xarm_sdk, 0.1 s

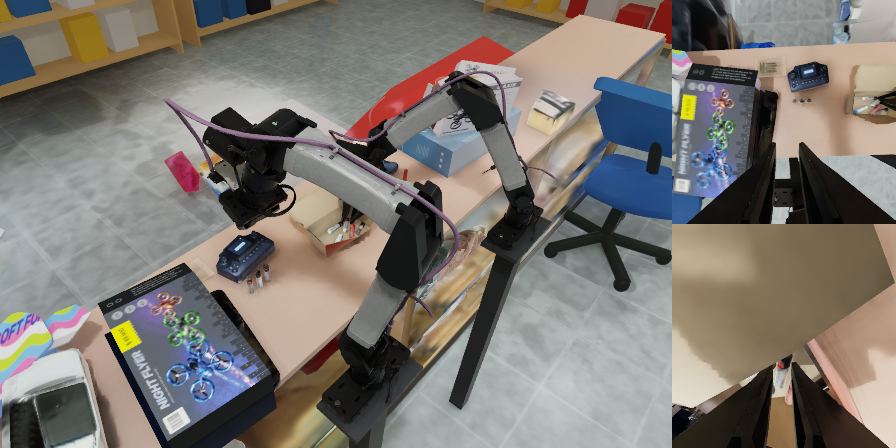R 347 -17 23, 16 26 -95, -68 -67 -30, 18. L 273 352 294, 44 -1 -90, -2 -100 0, 23. Camera -289 714 857, 51 -55 -66, -73 -68 0
right.set_servo_cartesian([346.5, -16.7, 22.8, -162.6, 4.0, -43.9])
right.set_gripper_position(170)
left.set_servo_cartesian([273.0, 352.1, 293.7, -180.0, -26.0, -1.4])
left.set_gripper_position(219)

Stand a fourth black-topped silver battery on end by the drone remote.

right.set_servo_cartesian([350.3, -13.4, 9.9, -163.6, 3.7, -44.2])
right.set_gripper_position(171)
left.set_servo_cartesian([273.0, 352.1, 293.8, -180.0, -26.1, -1.4])
left.set_gripper_position(214)
